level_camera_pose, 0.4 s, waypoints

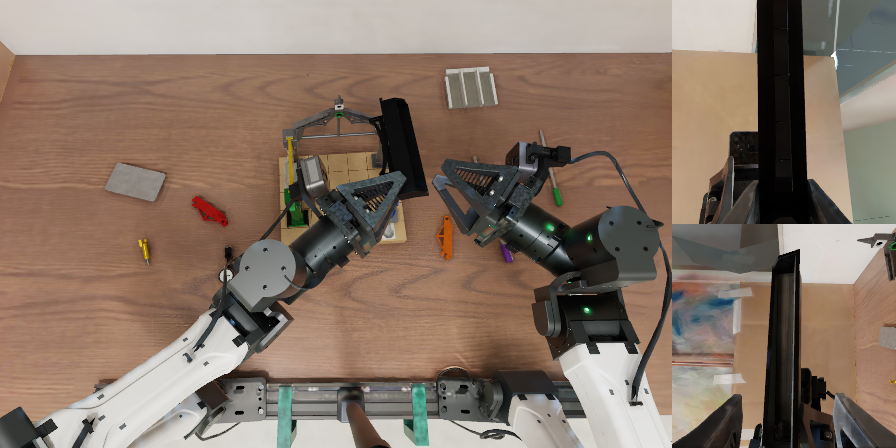R 141 450 220, -81 -3 59, -2 100 2, 43. L 75 449 208, 76 -18 62, -20 -98 -4, 21. Camera 784, 0 94 33, 100 0 0
R535612305419497559498600502043 L519612302576482562480402496021

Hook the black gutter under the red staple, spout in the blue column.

R535612305419497558498600502042 L518611303575481563480402495000
